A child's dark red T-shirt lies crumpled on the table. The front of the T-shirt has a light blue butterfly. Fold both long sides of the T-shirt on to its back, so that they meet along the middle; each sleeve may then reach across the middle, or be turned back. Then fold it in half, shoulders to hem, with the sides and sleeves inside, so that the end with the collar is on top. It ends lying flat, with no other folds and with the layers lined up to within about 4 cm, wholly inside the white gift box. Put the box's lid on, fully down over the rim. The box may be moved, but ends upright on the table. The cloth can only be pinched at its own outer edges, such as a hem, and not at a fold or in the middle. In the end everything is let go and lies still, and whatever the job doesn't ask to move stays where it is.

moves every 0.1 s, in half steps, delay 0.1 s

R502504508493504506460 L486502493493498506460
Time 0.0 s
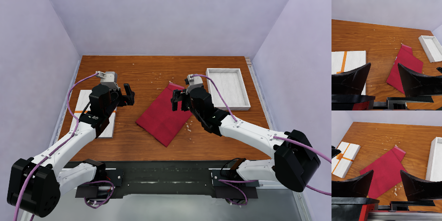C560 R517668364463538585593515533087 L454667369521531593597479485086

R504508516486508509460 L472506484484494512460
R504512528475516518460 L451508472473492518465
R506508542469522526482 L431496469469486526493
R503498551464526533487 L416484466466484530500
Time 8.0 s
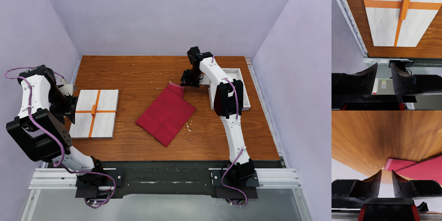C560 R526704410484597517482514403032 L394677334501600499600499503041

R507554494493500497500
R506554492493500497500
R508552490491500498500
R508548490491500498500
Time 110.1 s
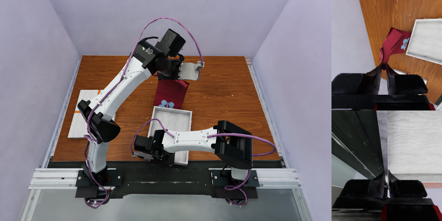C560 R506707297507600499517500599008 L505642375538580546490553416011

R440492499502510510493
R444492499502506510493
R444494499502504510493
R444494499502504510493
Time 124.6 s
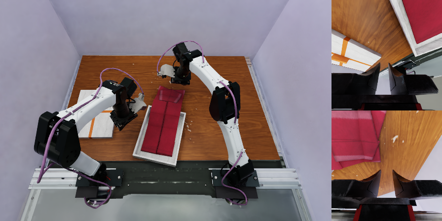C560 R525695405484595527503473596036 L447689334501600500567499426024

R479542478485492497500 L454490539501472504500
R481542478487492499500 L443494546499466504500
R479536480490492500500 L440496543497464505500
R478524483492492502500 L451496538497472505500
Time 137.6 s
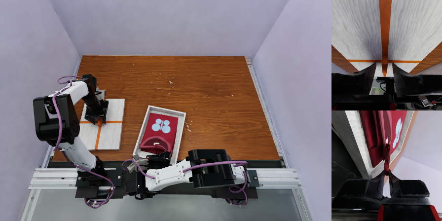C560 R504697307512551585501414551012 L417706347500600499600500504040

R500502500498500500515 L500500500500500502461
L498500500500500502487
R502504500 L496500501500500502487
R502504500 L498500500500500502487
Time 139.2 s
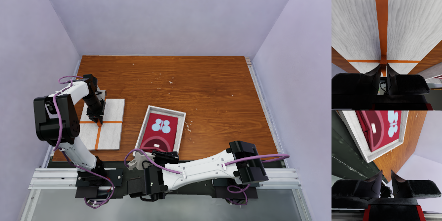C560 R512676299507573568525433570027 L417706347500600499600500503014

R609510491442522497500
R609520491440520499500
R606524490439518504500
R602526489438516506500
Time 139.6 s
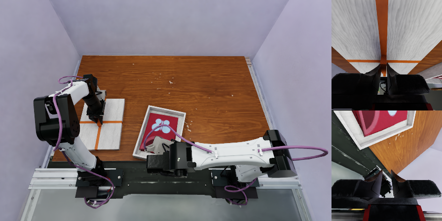C560 R529674301511587547537452580027 L417706347500600499600500503014

R589526488439514510500
R556526483452508507500
R543526480456504506500
R534526480458502506500
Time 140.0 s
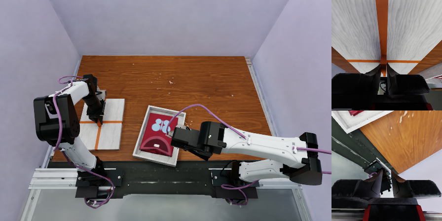C560 R542674302508595529547471583027 L417706347500600499600500503014

R542526484458504504500
R534520486464504504500
R525518482468498503500
R522520479469496501500
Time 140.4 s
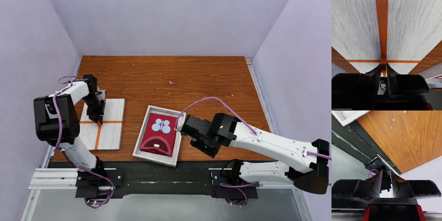C560 R547674303504598517553483583027 L417706347500600499600500503014

R524520480471498500500
R522518481473500500500
R520516481473500500500
R518516481473500500500
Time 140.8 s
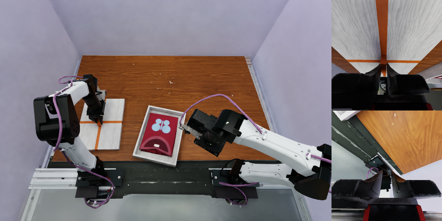C560 R551675303502599512554489583027 L417706347500600499600500503014

R520516481473500500500
R516516480475500500500
R510516479479498499500
R503516479481496498500
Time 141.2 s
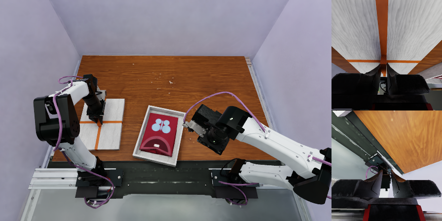C560 R553675303502600508555493583027 L417706347500600499600500503014

R499516480481498498500
R499516480483498498500
R499516480483500498500
R500514484485500497500
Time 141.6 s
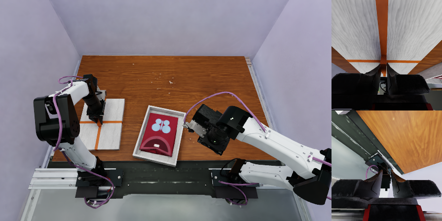C560 R553675303501600505554495584027 L417706347500600499600500503014

R499510488489500498500
R499504494494500499500
hold
hold
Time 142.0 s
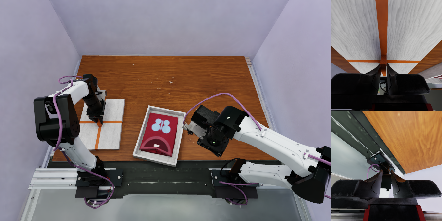C560 R553677301502600500554499584027 L417706347500600499600500503014

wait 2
L498472500
L498446500
L500402500
L501360504
L528362496502502500490
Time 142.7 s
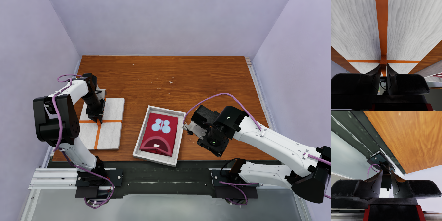C560 R553677300502600499554500584027 L417699349500600500600500503014

L556386477498504499490
L574424456491506498490
L583452450487508497490
L583466458493506496490
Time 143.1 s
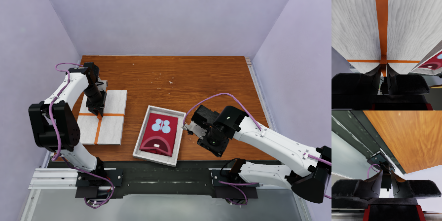C560 R553677300502600499554500584027 L424688348500600503600500500014

L586472464497504497490
L592478462499504496490
L593484460497502495490
L592486462497502495490
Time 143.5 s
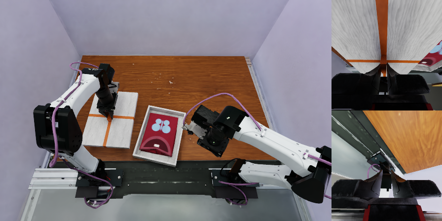C560 R553677300502600499554500584027 L440686344500600502600500493014

L590488465497502495490
L593486466499502494490
L593488468499502494490
L594490470499502494490
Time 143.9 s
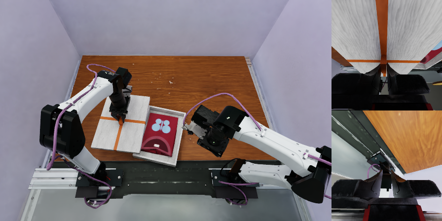C560 R553677300502600499554500584027 L454687339501600502599500488014

L594490472499502494490
L593492476
L596492480499502494490
L599492485
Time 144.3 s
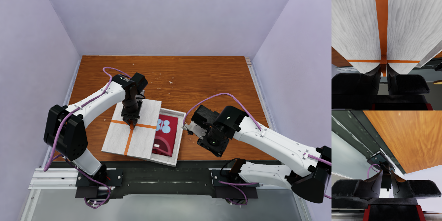C560 R553677300502600499554500584027 L465687335501600502599499485014

L602492487501502494490
L604492486501502494490
L599494485501504494490
L591494487499502494490
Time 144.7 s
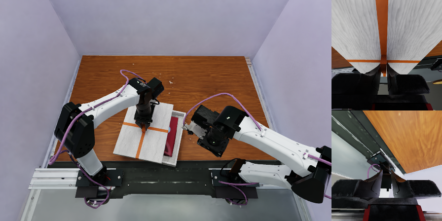C560 R553677300502600499554500584027 L480688331502600503598498481014

L574492491
L557502497499500496490
L543508500
L531508503
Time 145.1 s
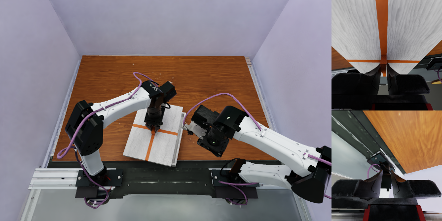C560 R553677300502600499554500584027 L489689329504600504598497479014

L524512505
L520512506
L515512505
L511512502
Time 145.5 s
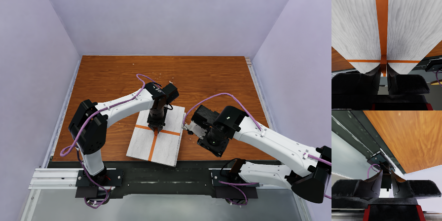C560 R553677300502600499554500584027 L492691330505600505598496480014

L508514498
L505518495
L505522495
L505522495
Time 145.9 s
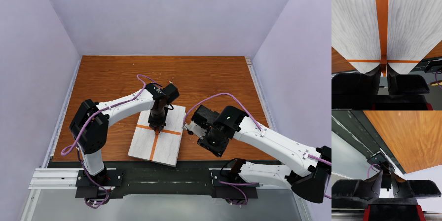C560 R553677300502600499554500584027 L493693331506600505598496480014

L505516495
L505510497
L503506495
L503504495
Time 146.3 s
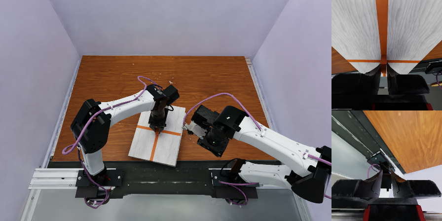C560 R553677300502600499554500584027 L493695331506600506598495480014

L503504493494502501490
L503504493494502501490
L503504493
L501500496
